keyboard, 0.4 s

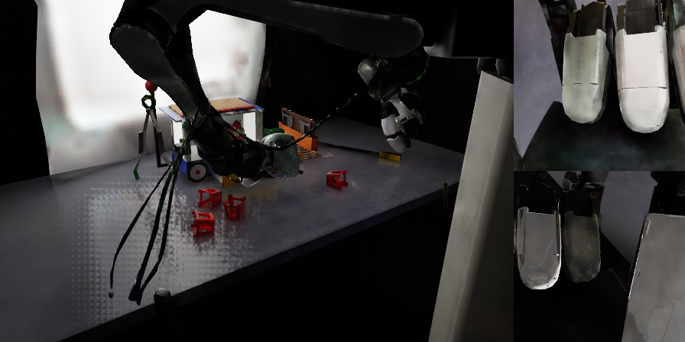R 388 368 1059, -9 100 3, -67 -4 -74, 34, tips 41 100 68, 43 40 74, 27 74 5, 41 73 -7, 56 69 -19. L 0 377 872, -18 91 36, 89 -1 46, 27, tips 34 -100 73, 36 -47 76, 19 -74 13, 33 -75 -3, 47 -74 -14. Camera 412, 0 38 92, 100 0 0

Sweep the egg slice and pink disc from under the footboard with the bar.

R> a10 r2 w6 i1 q4 l1 z7 index 0 -1 0 L> z6
